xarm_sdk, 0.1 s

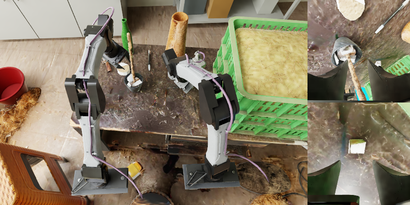R 415 -168 58, 35 -54 -77, -83 -55 1, 65. L 491 126 147, 32 -19 -93, 65 -67 36, 39. Camera -106 19 850, 48 -2 -88, -5 -100 0
right.set_servo_cartesian([415.5, -168.4, 58.4, 179.1, -39.7, -55.8])
right.set_gripper_position(635)
left.set_servo_cartesian([491.3, 126.4, 146.7, 158.5, -5.1, 46.2])
left.set_gripper_position(385)

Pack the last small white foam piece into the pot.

right.set_servo_cartesian([415.5, -168.4, 58.4, 179.2, -39.7, -55.8])
right.set_gripper_position(636)
left.set_servo_cartesian([503.3, 144.3, 142.6, 158.9, -3.6, 47.1])
left.set_gripper_position(377)
